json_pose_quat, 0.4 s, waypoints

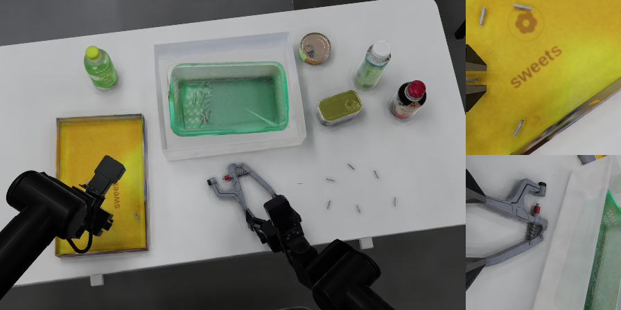R 396 -63 21, 69 34 -64, 44 -90 0, 60. L 392 304 32, 9 -6 -99, -58 -81 0, 16. Camera 144 24 1368, 27 -2 -96, -7 -100 0
{"right": {"position": [0.396, -0.063, 0.021], "rotation": [0.098, -0.881, -0.205, -0.414], "gripper": 0.060}, "left": {"position": [0.392, 0.304, 0.032], "rotation": [0.014, 0.951, -0.305, 0.051], "gripper": 0.016}}

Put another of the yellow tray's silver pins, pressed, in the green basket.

{"right": {"position": [0.394, -0.065, 0.033], "rotation": [0.097, -0.883, -0.204, -0.411], "gripper": 0.061}, "left": {"position": [0.394, 0.302, 0.024], "rotation": [0.019, 0.952, -0.301, 0.053]}}
